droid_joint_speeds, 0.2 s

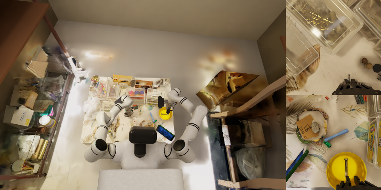R joints 61 76 -133 -69 -97 -84 128, 378 -230 102, 0 0 -100, 100 0 0, 17. L joints -62 -114 108 51 137 88 -263, 367 101 11, 0 -1 -100, 68 -74 0, 13. Camera -122 6 1365, 46 -2 -89, 0 -100 2

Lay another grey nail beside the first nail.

[0.00, 0.00, 0.00, 0.00, 0.00, 0.00, 0.00, 0.72, -0.02, 0.04, 0.20, -0.05, -0.16, -0.11, -0.02, 0.92]
